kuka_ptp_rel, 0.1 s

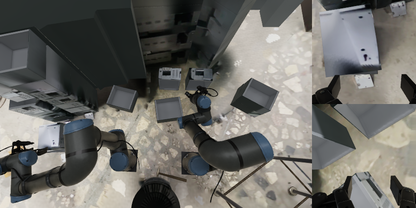R joints -73 -98 -139 -6 89 48, 505 -234 235, 45 12 -88, -44 -83 -34, 58. L joints 18 -94 -106 -69 70 103, 60 794 365, 32 10 -94, 8 -99 -8, 87. Camera 76 -26 1376, 30 5 -95, 4 -100 -4

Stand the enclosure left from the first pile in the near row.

R: PTP_REL {A1 -0.80, A2 1.24, A3 -0.04, A4 -3.41, A5 2.47, A6 3.81}
R: GRIP(57.6)
L: GRIP(87.5)
